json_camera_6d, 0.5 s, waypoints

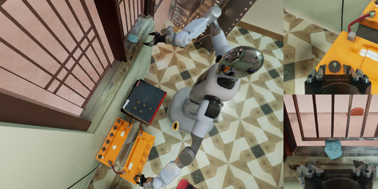R 33 -435 1058, -80 -23 56, 44 -86 27, 95. L -56 793 1269, -64 30 71, -10 -95 31, 48. Camera 1846, 0 -31 -95
{"right": {"position": [0.033, -0.435, 1.058], "rotation": [-0.417, -0.464, -0.781, 0.438, -0.856, 0.275], "gripper": 0.095}, "left": {"position": [-0.056, 0.793, 1.269], "rotation": [-0.763, -0.126, -0.634, -0.101, -0.945, 0.310], "gripper": 0.048}}

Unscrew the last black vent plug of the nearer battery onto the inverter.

{"right": {"position": [0.033, -0.435, 1.058], "rotation": [-0.418, -0.463, -0.782, 0.437, -0.857, 0.273], "gripper": 0.096}, "left": {"position": [-0.058, 0.792, 1.271], "rotation": [-0.758, -0.100, -0.644, -0.130, -0.945, 0.300], "gripper": 0.033}}
